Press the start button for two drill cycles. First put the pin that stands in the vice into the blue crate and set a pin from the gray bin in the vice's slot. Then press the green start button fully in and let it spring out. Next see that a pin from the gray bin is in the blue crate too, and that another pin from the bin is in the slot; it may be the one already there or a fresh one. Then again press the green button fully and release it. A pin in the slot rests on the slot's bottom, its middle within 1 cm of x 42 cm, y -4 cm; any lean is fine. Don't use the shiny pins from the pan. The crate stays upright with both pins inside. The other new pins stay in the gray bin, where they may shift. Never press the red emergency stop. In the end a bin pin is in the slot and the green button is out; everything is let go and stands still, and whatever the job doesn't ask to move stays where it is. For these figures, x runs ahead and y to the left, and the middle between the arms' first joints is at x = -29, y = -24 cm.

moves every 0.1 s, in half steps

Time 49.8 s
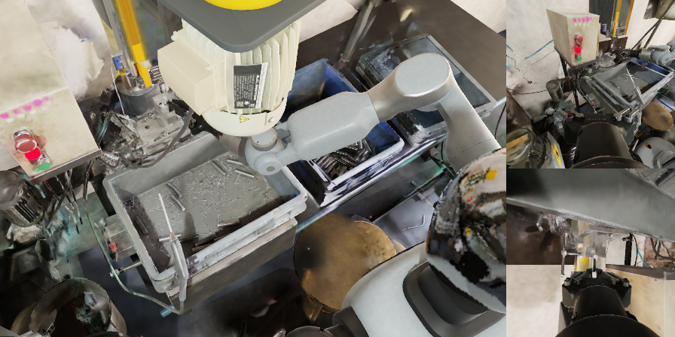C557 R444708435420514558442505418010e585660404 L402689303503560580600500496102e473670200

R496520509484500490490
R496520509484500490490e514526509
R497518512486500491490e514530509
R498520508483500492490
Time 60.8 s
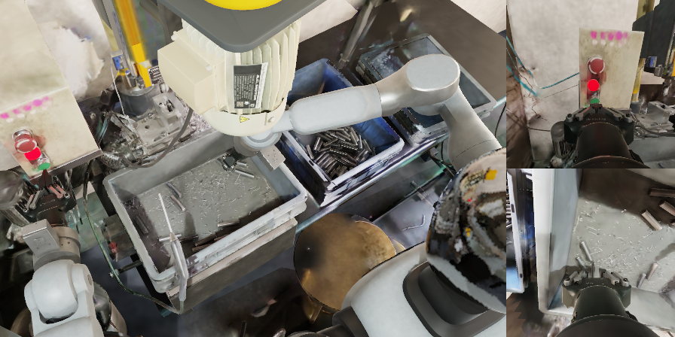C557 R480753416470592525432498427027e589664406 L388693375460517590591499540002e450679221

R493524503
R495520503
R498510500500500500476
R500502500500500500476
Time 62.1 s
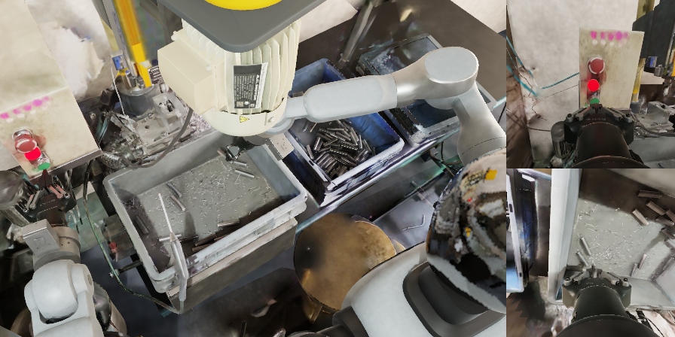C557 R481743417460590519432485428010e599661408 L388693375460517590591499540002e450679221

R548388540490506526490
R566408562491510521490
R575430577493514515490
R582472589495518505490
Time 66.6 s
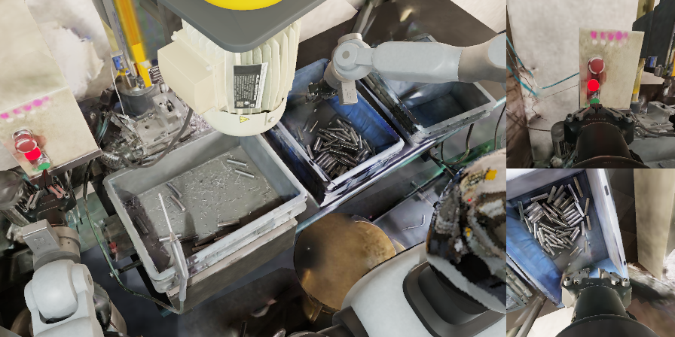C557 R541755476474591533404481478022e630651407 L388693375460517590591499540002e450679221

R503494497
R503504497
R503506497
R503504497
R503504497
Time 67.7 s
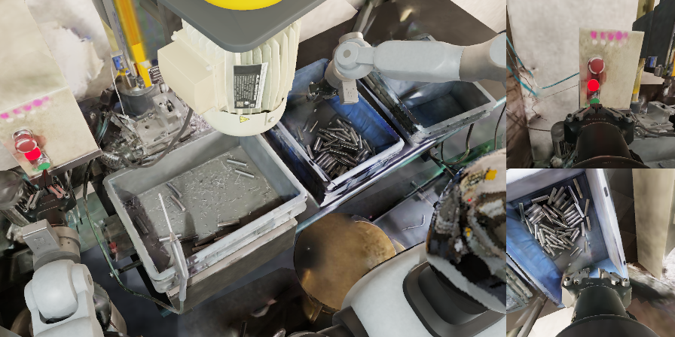C557 R541755475475591533404481479022e630651407 L388693375460517590592499540002e450678221

L496498507500498502500
L492498508
L494500509
L492502508
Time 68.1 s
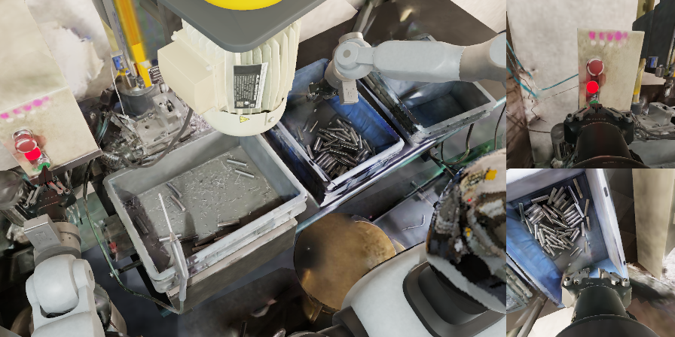C557 R541755475474591533404481479022e630651407 L388692377460517590591501541002e449678223

L490502506
L493502505
L500500500
hold
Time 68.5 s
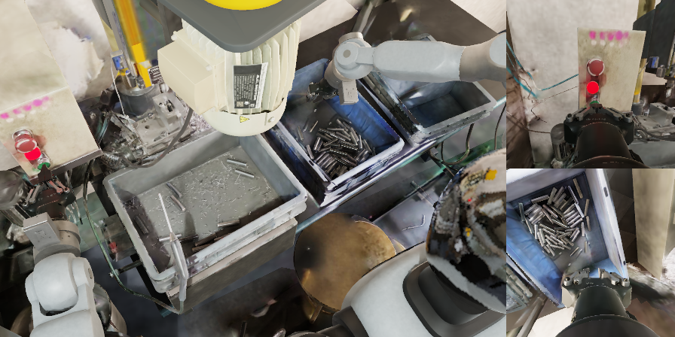C557 R541755475474591533404481479022e630651407 L387692378460517590591500541001e448678223

hold
hold
L505502487
L514502474
L525504454500500500510
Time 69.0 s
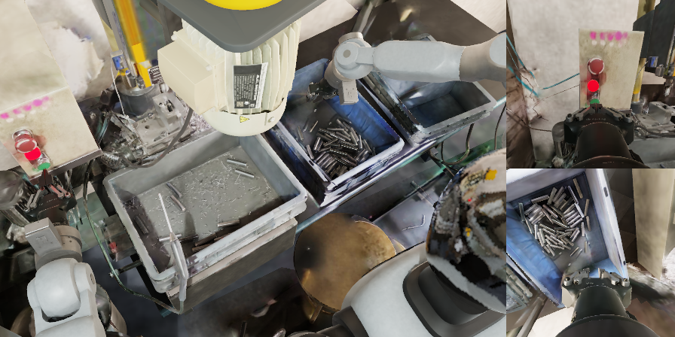C557 R541755475474591533404481479022e630651407 L389693374459517590591500542003e451679220

L536506443500502500510
L532506450500502500518
L525504465500502500514
L514502483500502500509
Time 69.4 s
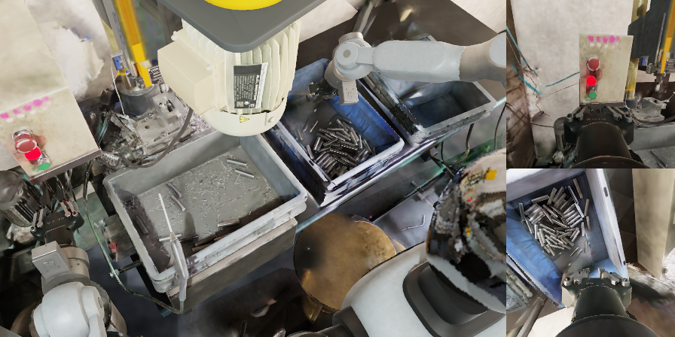C557 R541755475474591533404481479022e630651407 L394694365460517590591500541022e458681212

L505502495
hold
hold
hold
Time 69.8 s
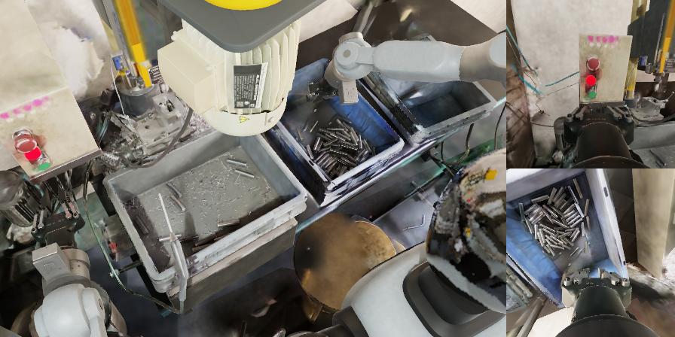C557 R541755475474591533404481479022e630651407 L394694365460517590591500541023e459681212

hold
hold
hold
hold
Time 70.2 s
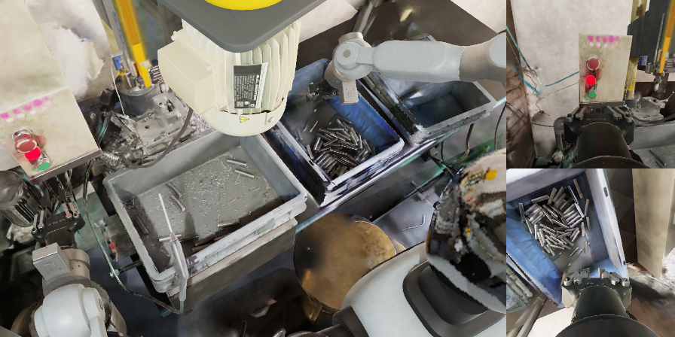C557 R541755475474591533404481479022e630651407 L394694365460517590591500540023e459681212

hold
hold
hold
hold
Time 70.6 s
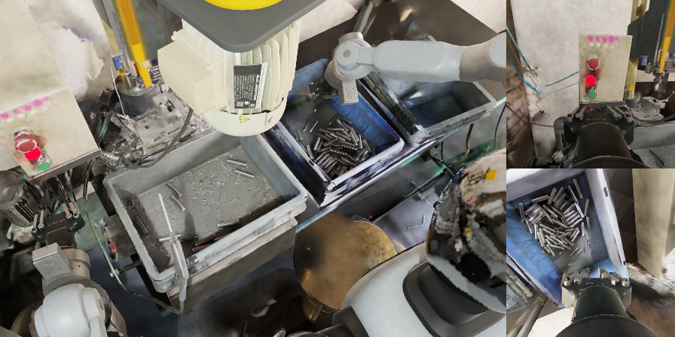C557 R541755475474591533404481479022e630651407 L394694365460517590591500540023e459681212

hold
hold
hold
hold
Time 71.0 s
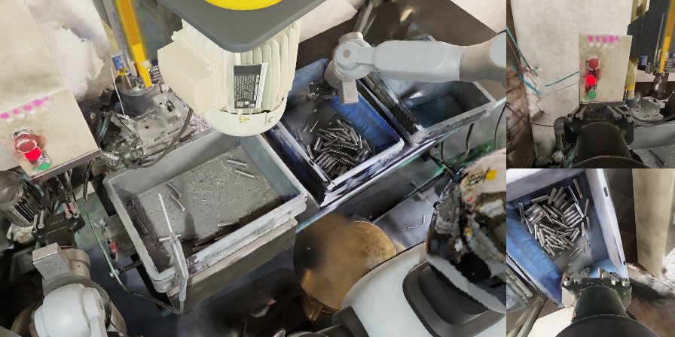C557 R541755475474591533404481479022e630651407 L394694365460517590591500540023e459681212

done
